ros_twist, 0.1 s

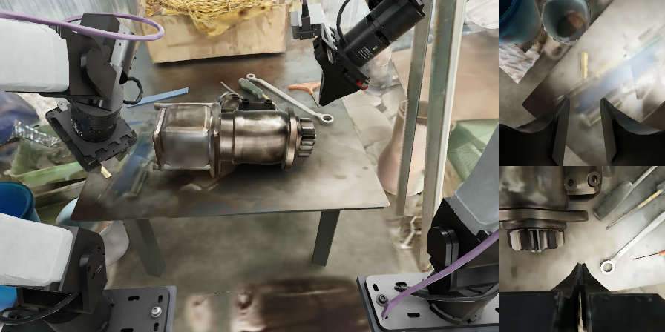R 333 -125 103, 17 63 -76, 99 -8 15, 0. L 241 256 59, 49 44 -76, 69 -72 2, 36. Camera -181 24 428, 73 -2 -69, -5 -100 -2

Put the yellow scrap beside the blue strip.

right_twist: {linear: {x: 0.000, y: 0.000, z: 0.000}, angular: {x: 0.00, y: 0.00, z: 0.00}}
right_gripper: {position: 0.000}
left_twist: {linear: {x: -0.006, y: 0.003, z: -0.003}, angular: {x: -0.03, y: 0.07, z: 0.04}}
left_gripper: {position: 0.036}
